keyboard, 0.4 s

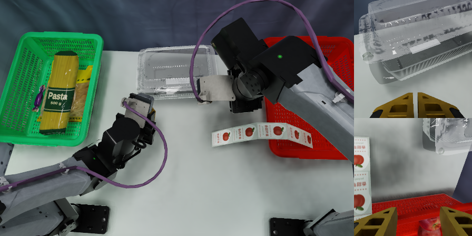R 121 545 249, 1 95 30, -6 -30 95, 37. L -107 640 246, 31 47 83, 93 3 -36, 0. Camera 725, -4 95 32, 100 4 0

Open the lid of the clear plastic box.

R> x1 L> d1 w1
